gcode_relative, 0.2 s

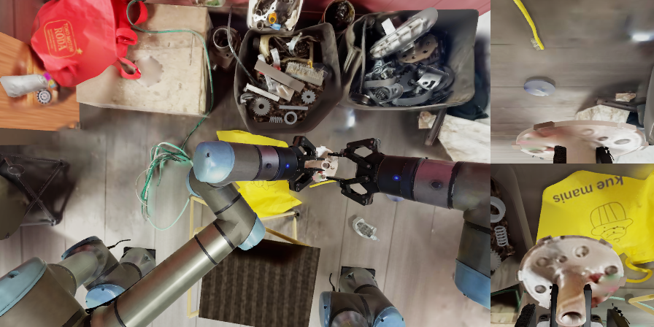R 519 -179 356, 0 58 -82, -100 -1 0, 52. L 519 -157 317, 0 -82 -58, 100 0 0, 22. Camera 560 18 864, -10 3 -99, 8 -100 -3

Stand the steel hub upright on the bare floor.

T1 G91 G1 X-0.4 Y1.4 Z-3.0 A0.0 B0.0 C0.0 S51.6
T2 G91 G1 X0.0 Y0.0 Z0.0 A0.0 B0.0 C0.0 S0.1
